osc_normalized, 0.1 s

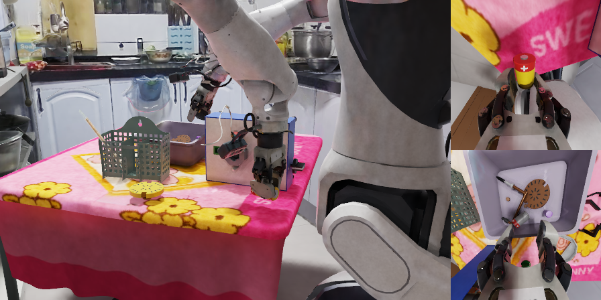R 624 -150 130, 44 10 -89, 15 -99 -4, 47. L 229 99 43, -1 -1 -100, -16 -99 1, 34. Camera -159 890 395, 52 -81 -28, -84 -54 0

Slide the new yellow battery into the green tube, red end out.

[-0.049, -0.008, 0.042, 0.075, 0.017, 0.023, 0.24, 0.026, -0.029, 0.090, -0.028, -0.008, -0.055, 1.00]
